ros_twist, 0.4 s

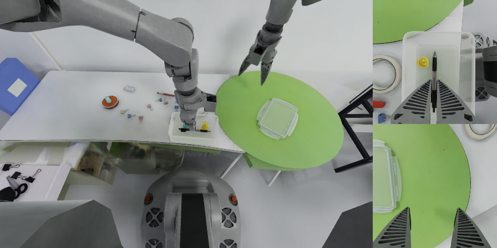R 635 -291 109, 8 -6 -99, 60 80 0, 106. L 391 -5 29, -1 -12 -99, -100 9 0, 10. Base. Head 0 57. Camera 45 25 607, 54 0 -84, 0 -100 0

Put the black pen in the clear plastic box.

right_twist: {linear: {x: 0.000, y: 0.000, z: 0.000}, angular: {x: 0.00, y: 0.00, z: 0.00}}
right_gripper: {position: 0.108}
left_twist: {linear: {x: -0.002, y: -0.002, z: -0.009}, angular: {x: -0.01, y: 0.00, z: 0.00}}
left_gripper: {position: 0.004}
cmd_vel: {linear: {x: 0.000, y: 0.000}, angular: {z: 0.000}}
head: {pan: 0.00, tilt: 0.00}
